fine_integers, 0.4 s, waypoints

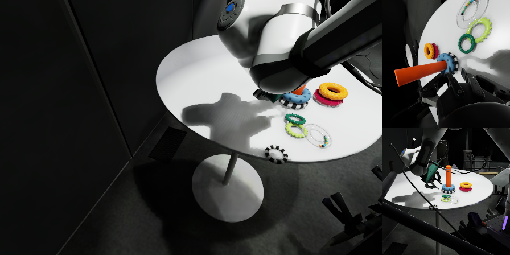R 592 59 64, -2 -70 -72, 0 72 -70, 35. Camera 265 536 423, 62 -29 -73, -42 -91 1
59249,5943,6409,-109,-28889,11756,3484

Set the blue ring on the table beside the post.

59497,2340,4245,-407,-28800,12196,3467
